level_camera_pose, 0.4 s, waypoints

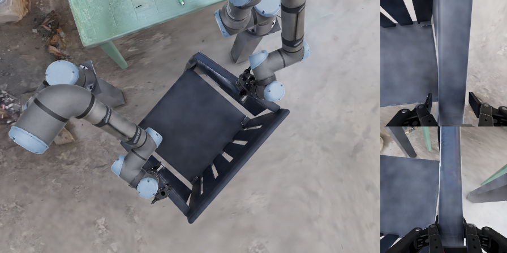R 198 1620 222, -27 94 19, 56 0 83, 40. L -216 1619 -167, -8 99 10, -73 1 -68, 70. Camera 1597, -3 100 3, 100 3 0
R550905305473594519556500583040 L446905208492599510427501432070

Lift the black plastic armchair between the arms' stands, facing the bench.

R550905305473594519556500583000 L446905208474593528427501432030
